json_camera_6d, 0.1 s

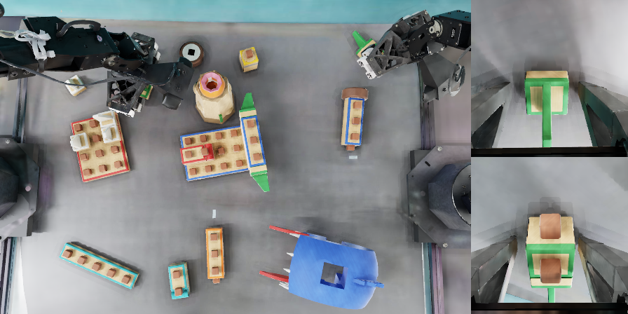R 294 -223 735, -17 -9 98, -76 64 -8, 47. L -198 -147 732, -3 12 99, -30 95 -13, 51. Camera 721, 0 -12 -99
{"right": {"position": [0.294, -0.223, 0.735], "rotation": [0.622, 0.763, 0.176, -0.764, 0.640, -0.077], "gripper": 0.047}, "left": {"position": [-0.198, -0.147, 0.732], "rotation": [0.953, 0.302, -0.011, -0.301, 0.945, -0.127], "gripper": 0.051}}

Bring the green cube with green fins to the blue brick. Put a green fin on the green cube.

{"right": {"position": [0.295, -0.221, 0.735], "rotation": [0.626, 0.761, 0.170, -0.761, 0.643, -0.081], "gripper": 0.047}, "left": {"position": [-0.199, -0.146, 0.732], "rotation": [0.953, 0.302, -0.009, -0.301, 0.945, -0.127], "gripper": 0.052}}
